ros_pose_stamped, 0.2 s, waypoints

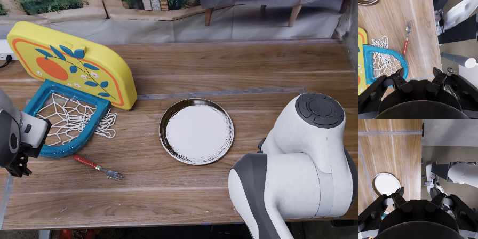R 324 -242 308, 1 2 -100, -100 1 -1, 85. L 457 343 205, 0 1 -100, -97 24 0, 85. Camera 86 -37 1042, 49 -2 -87, -4 -100 0
right_pose: {position: {x: 0.3244, y: -0.2423, z: 0.3082}, orientation: {x: -0.703, y: 0.711, z: 0.006, w: 0.010}}
right_gripper: {position: 0.0849}
left_pose: {position: {x: 0.4567, y: 0.3431, z: 0.2050}, orientation: {x: -0.617, y: 0.787, z: 0.004, w: 0.003}}
left_gripper: {position: 0.0849}

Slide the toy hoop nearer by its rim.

left_pose: {position: {x: 0.4988, y: 0.3694, z: 0.1748}, orientation: {x: -0.585, y: 0.811, z: 0.004, w: -0.003}}
